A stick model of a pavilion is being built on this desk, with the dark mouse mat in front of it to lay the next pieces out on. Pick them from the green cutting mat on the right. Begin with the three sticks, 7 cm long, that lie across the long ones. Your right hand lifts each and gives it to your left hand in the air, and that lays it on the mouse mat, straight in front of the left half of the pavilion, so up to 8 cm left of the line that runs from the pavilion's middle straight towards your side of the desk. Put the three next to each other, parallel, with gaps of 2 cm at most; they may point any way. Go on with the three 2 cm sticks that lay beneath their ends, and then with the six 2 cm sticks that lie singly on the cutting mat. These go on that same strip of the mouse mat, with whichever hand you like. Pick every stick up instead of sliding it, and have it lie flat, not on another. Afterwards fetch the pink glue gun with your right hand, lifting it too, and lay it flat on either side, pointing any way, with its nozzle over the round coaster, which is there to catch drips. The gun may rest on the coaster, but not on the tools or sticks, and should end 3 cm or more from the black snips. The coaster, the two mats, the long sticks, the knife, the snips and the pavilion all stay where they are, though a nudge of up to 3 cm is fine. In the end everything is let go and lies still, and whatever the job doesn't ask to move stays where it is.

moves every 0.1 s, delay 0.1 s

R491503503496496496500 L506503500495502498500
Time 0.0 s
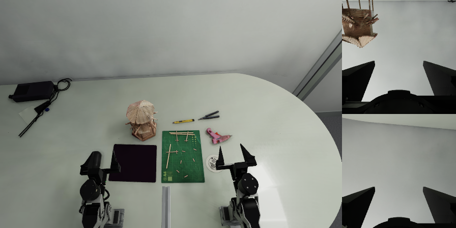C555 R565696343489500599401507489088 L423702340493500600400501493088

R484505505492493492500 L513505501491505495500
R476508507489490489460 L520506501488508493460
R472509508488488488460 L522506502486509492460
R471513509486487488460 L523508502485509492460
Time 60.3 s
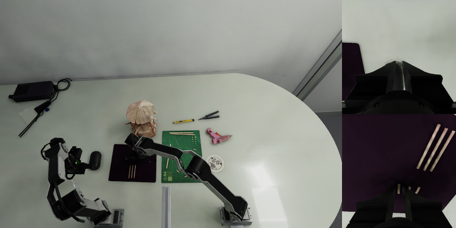C555 R453751353469593517409476467012 L391733324500600501400500498012

R512475495500498499500
R521474491500494498500
R529479487499491496500
R535486485497490494508
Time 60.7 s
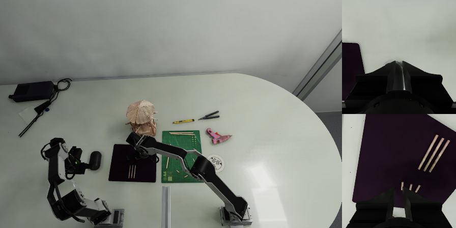C555 R459745350471595515410479462012 L391733324500600501400500498012

R535489485497490494508
R535492485497491494505
R536494485498491495500
R536495485498491495500
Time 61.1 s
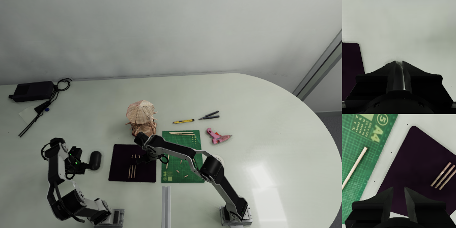C555 R473742344479597509414486450020 L391733324500600501400500498012

R537496485497491494500
R536498485497490494500
R535500485497491495500
R522499490498495497500
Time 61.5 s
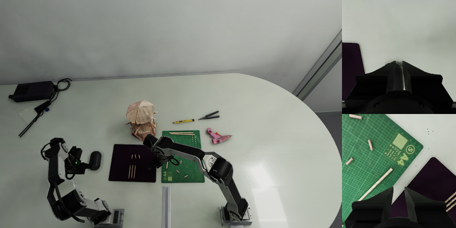C555 R485742339486599504420491441020 L391733324500600501400500498012

R520500492499495497500
R519502492499494497500
R521503491499495497500
R514501495499496498500
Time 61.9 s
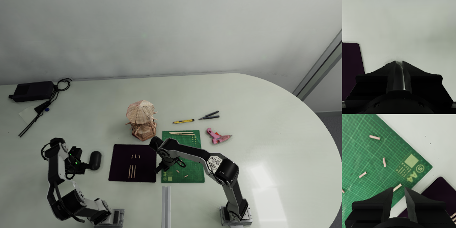C555 R495743335492600500425494434020 L391733324500600501400500498012

R510503497499496499500
R508505498500497499500
R508507497499497498500
R506505498500497499500
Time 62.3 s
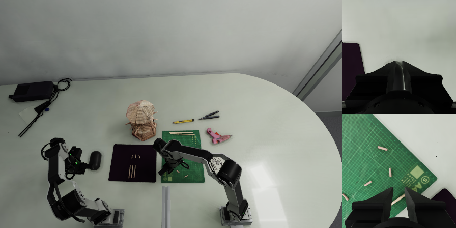C555 R499745333495600499428496431020 L391733324500600501400500498012

R505505499500497499500
R505505499
R504505499500498499500
R504504500
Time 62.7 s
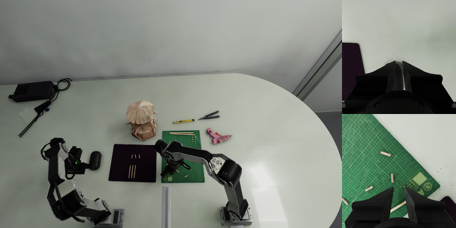C555 R502747332498600498430497429020 L391733324500600501400500498012

R502502500
hold
hold
R498500502
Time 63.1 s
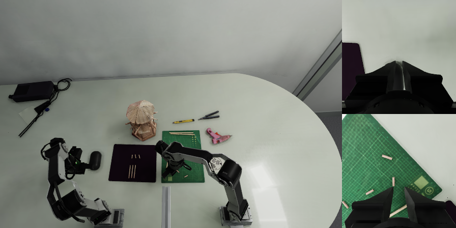C555 R503748331499600498430497429020 L391733324500600501400500498012

R498499502
R499499502
hold
hold
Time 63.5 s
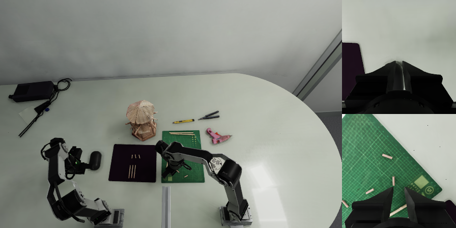C555 R503748332498600498430497428020 L391733324500600501400500498012

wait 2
R507504500500499500500
R514507500
R513510499
R507511499
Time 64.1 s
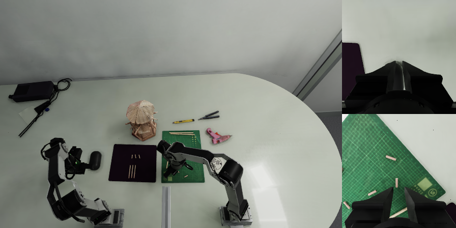C555 R505749332498600498431497427020 L391733324500600501400500498012

R502510499
R501509498
R502507498499500499480
R502504498499500499480
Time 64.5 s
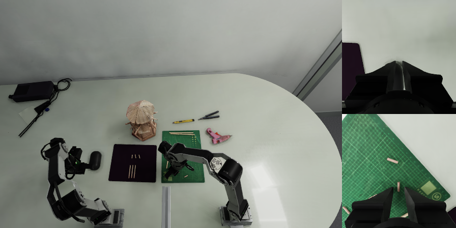C555 R505752333497600499431497428015 L391733324500600501400500498012

R502503498499500500492
R501502499
R501502499
R502502499
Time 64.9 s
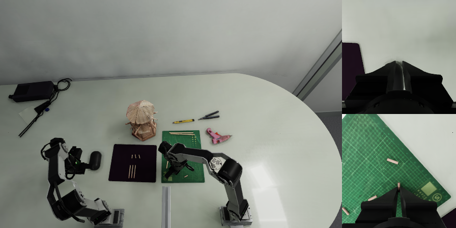C555 R505752332497600499431497427003 L391733324500600501400500498012

R501496499
R501490499
R493482501500502501498
R484477504501505503498
R471478508502509506498
R465483508501510507498
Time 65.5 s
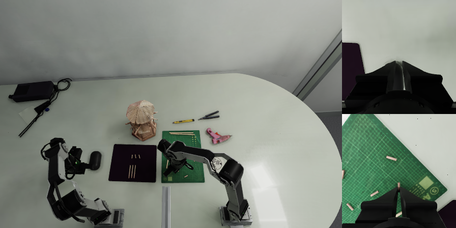C555 R504747333496600498427496432003 L391733324500600501400500498012

R461488507501510507498
R462492506500511507498
R461494505500510507498
R461495507501510507498
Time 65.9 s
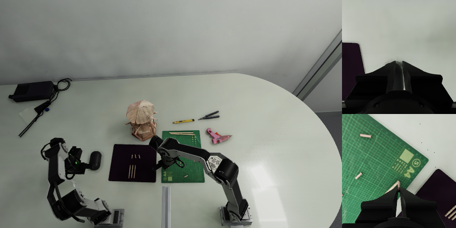C555 R490743336487599501418489444003 L391733324500600501400500498012

R460496507501510507498
R459497506501511507498
R459498506500511507498
R460499506500510507499
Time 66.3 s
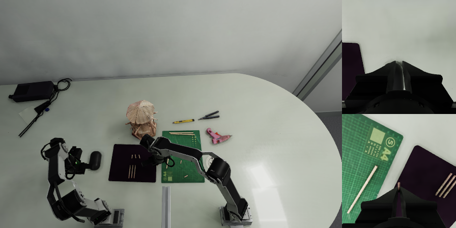C555 R477741339479598504411483459003 L391733324500600501400500498012

R460500507501510507498
R460500506501510507498
R459501505501510507498
R460502506501511507499
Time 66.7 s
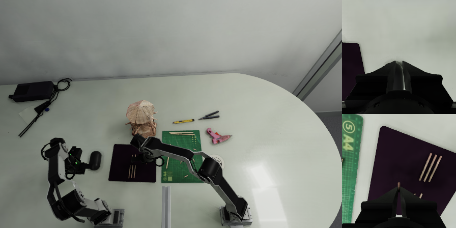C555 R465741342472596508408475471003 L391733324500600501400500498012

R460505506501511507499
R463507505501510506499
R474506502501505504499
R479508501500505503499
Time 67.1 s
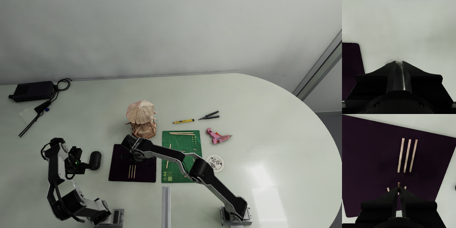C555 R451742345465593514407467486003 L391733324500600501400500498012

R481509502500506503499
R481509502501506504499
R485509500500505503499
R490508498
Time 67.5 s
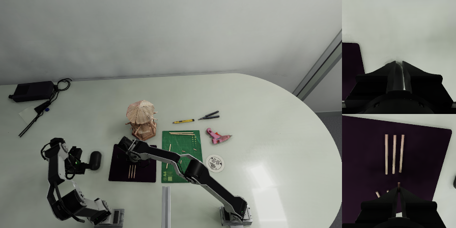C555 R445746346463591517407463493003 L391733324500600501400500498012

R493507499
R495507499
R496506499
R496506498
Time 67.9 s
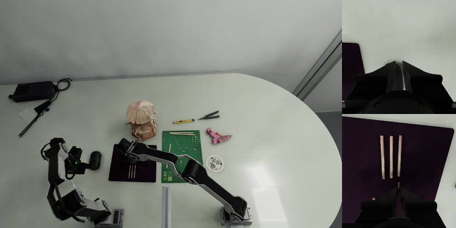C555 R442750346462591518407462495003 L391733324500600501400500498012

R496506498
R497504498
R498502498
R498502498
